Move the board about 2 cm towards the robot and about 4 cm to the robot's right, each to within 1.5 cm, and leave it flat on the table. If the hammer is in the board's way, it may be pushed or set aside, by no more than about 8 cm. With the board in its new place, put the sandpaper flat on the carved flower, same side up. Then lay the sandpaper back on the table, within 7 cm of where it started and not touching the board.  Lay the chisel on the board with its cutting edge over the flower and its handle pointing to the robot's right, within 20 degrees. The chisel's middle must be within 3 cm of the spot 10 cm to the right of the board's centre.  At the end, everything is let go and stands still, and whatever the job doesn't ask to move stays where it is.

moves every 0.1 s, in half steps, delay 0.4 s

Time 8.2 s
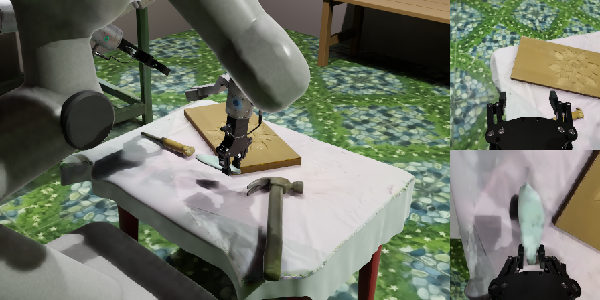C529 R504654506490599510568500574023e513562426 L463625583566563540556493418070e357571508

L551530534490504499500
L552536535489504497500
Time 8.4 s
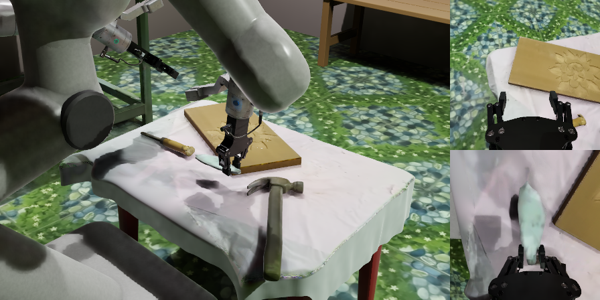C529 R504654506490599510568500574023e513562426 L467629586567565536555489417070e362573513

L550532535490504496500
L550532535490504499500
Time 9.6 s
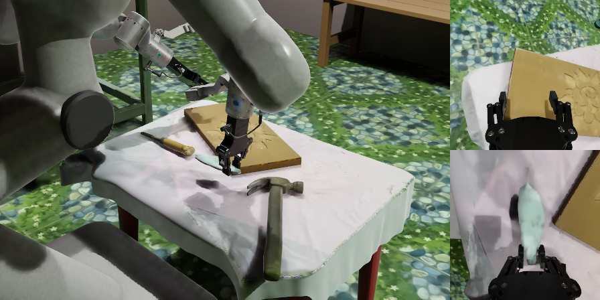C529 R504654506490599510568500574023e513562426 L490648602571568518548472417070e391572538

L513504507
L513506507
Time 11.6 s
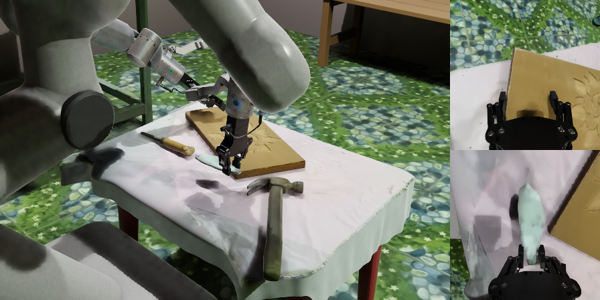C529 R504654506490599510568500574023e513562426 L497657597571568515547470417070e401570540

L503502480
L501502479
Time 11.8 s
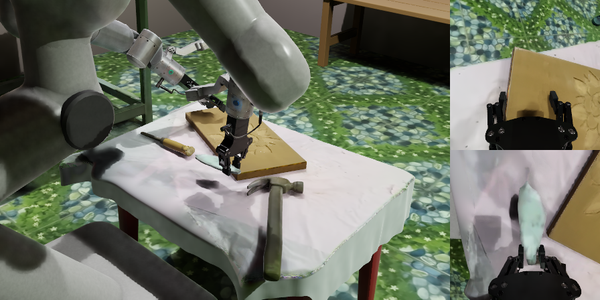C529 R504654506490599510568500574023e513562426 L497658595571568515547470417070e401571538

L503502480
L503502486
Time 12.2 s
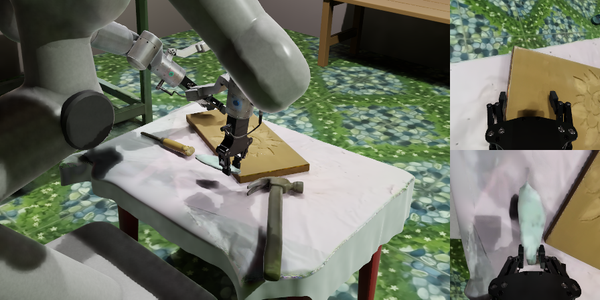C529 R504654506490599510568500574023e513562426 L497658592571569515547470417070e400572536

L500502494
L500502494
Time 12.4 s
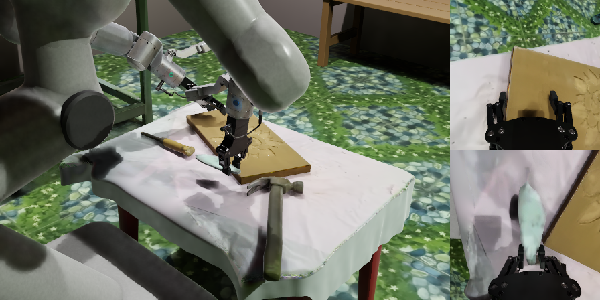C529 R504654506490599510568500574023e513562426 L497658592571568515547470417070e399572536

L500502494
L500502494
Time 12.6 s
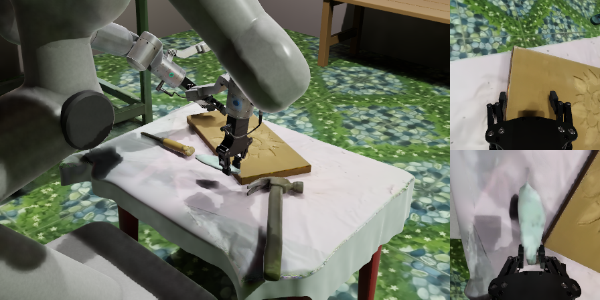C529 R504654506490599510568500574023e513562426 L497658591571568515547469417070e399572536

L501502496
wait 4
R509500523500514500500 L496498507
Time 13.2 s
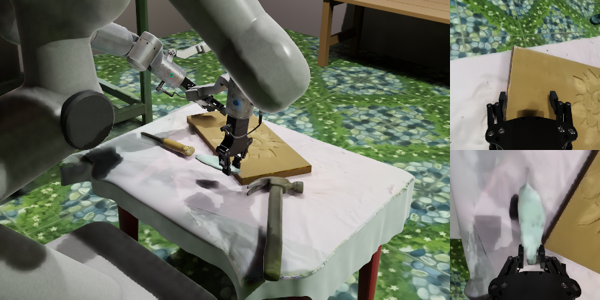C529 R504654506490599510568500574023e513562426 L497658591571568515547469417070e399572535

R516500544500528500500 L494496514
R516498558501532501500 L492480517
R514500557501532501500 L492462517
R516500552500530500500 L482444524
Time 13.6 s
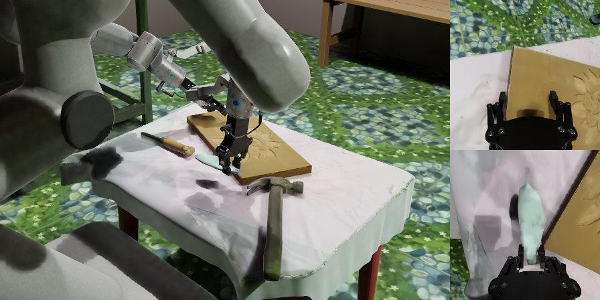C529 R505654507490599509571500571023e512562427 L497658591571568514547469417070e399572536

R513500549500528500500 L469438528
R510498538501520499500 L470450530
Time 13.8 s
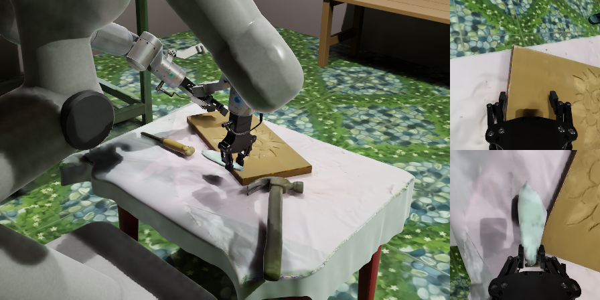C529 R507654513491599510578500562023e510564431 L497657591571569513546468417070e398572536

R507498533501518501500 L460462534
R510500533501520501500 L448466538
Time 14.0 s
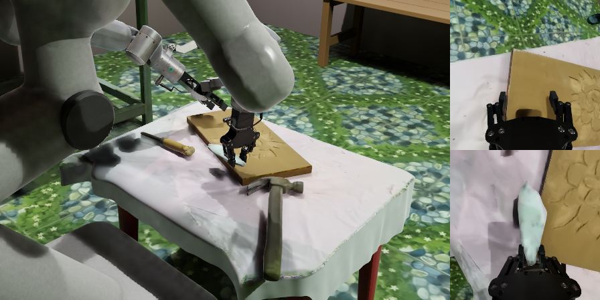C529 R509654518493599511585501553023e508565436 L496652591571569513546468417070e395573535

R511500537500522500500 L436466547
R504500524500514500500 L460478531
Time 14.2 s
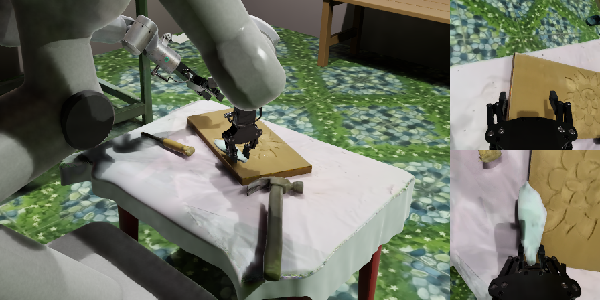C529 R510654522494599512589500546023e506565439 L493646594571569513546468417070e391573535

R504498524500514500500 L459478533
R510500530500518500500 L449472534
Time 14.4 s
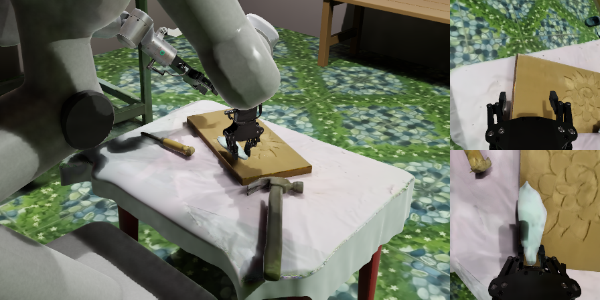C529 R511654525494599513592500539023e505566442 L489643596572568513546468417070e387573536

R509500540501520501500 L435468548
R504500524501514501500 L459480533
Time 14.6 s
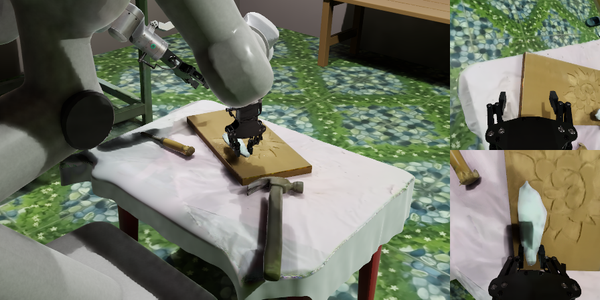C529 R512654528495599513594500534023e503566445 L484641599571569514547468417070e384573536

R504500521500514500500 L459478533
R509502528500518500500 L449470534
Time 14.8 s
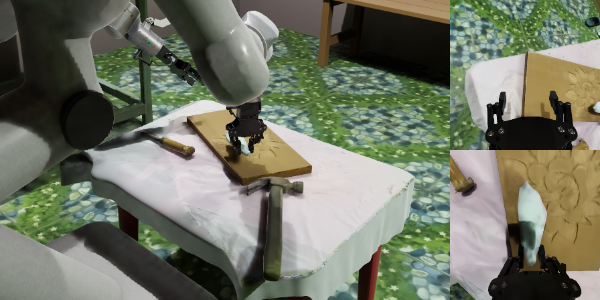C529 R513654530496599513596500528023e502566448 L480638601572568513546468417070e380572537

R507500535501520501500 L441468545
R504498524500514500500 L460478531
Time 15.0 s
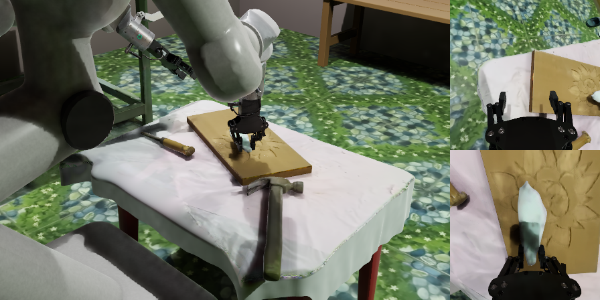C529 R514654533496599514597500522023e500566451 L475636605571569514547468417070e377571538

R501510518 L468482527
R503518517 L468480524
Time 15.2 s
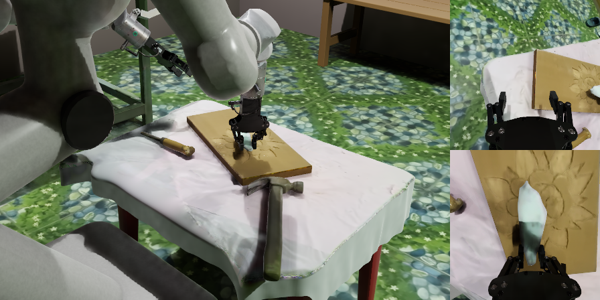C529 R515654535498599513599500516023e499566454 L471634607572568513546468417070e374570539

R503518514 L468480527
R503514514 L475484523
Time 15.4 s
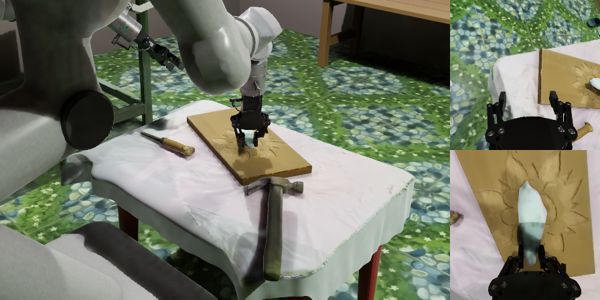C529 R516654538498599514599500510023e497565457 L467632610571569514546468417070e371569541

R501512513 L479486518
R501510510500502500500 L482488516
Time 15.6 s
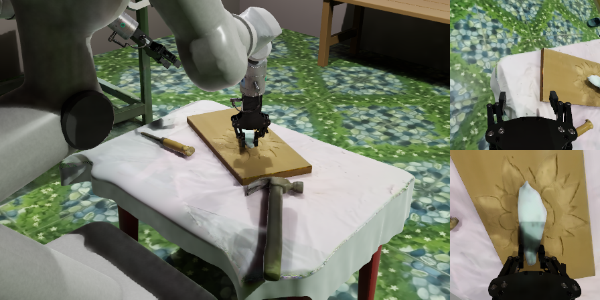C529 R516656540499599513599500510023e496564460 L464630611572568513546468417070e369568541

R500508508 L484488516
R500508508 L486488514
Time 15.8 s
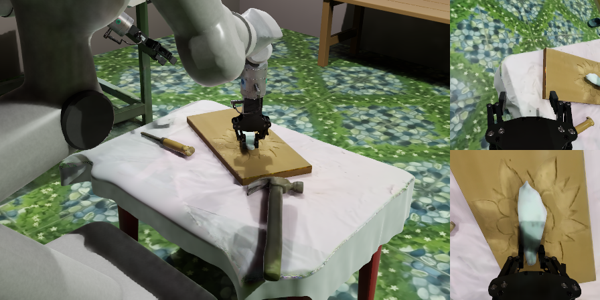C529 R516658541499599513599500510023e496563462 L462629612572569514546468417070e368567542

R500506508 L486488517
R501506507 L484490516
